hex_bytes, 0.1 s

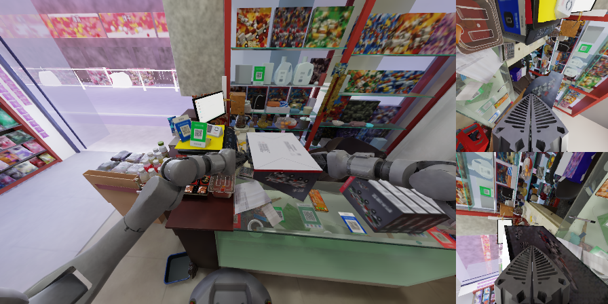R 362 371 467, -36 47 80, 24 88 -41, 0. L 84 373 472, 66 38 65, 0 -86 50, 0. Base. Camera 743, 0 58 81, 100 -1 0

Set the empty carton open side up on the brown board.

7DC8097FC8077FA7C8FFF8268057CF7EE7EB832FFF800800800
